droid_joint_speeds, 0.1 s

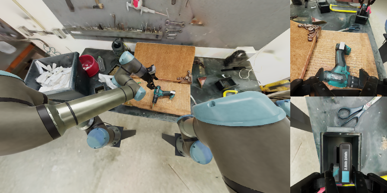R joints 18 -102 136 -124 -91 34, 227 -580 98, 0 0 -100, 96 -26 0, 38. L joints 51 -86 121 -152 -119 -137, 425 -37 200, -1 -62 -78, -100 -1 2, 80. Camera 84 -10 765, 37 9 -92, 11 -99 -5

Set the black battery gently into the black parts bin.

[0.01, 0.19, 0.11, -0.29, 0.00, -0.02, 1.00, 0.00, 0.00, 0.00, 0.00, 0.00, 0.00, 0.09]
